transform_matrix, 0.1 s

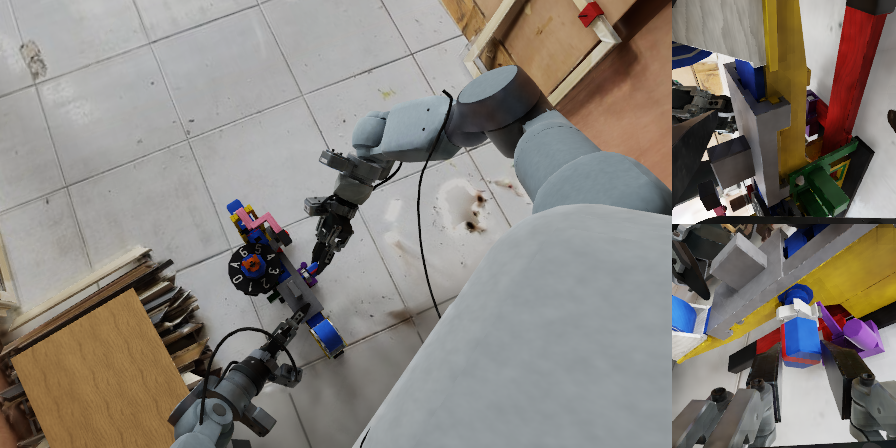R 325 -156 68, -14 87 -48, 73 -23 -64, 27. L 290 -58 62, 3 -89 -45, 14 45 -88, 101. Camera 124 44 1181, 19 -26 -95, -80 -60 0
right matrix: 0.667 0.731 -0.145 0.325 0.442 -0.231 0.867 -0.156 0.600 -0.642 -0.477 0.068; gripper: 0.027
left matrix: -0.990 0.135 0.027 0.290 0.038 0.451 -0.892 -0.058 -0.133 -0.882 -0.452 0.062; gripper: 0.101

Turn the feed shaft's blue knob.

right matrix: 0.668 0.730 -0.142 0.326 0.440 -0.234 0.867 -0.159 0.600 -0.642 -0.478 0.068; gripper: 0.053
left matrix: -0.990 0.137 0.037 0.301 0.033 0.479 -0.877 -0.033 -0.138 -0.867 -0.478 0.095; gripper: 0.097
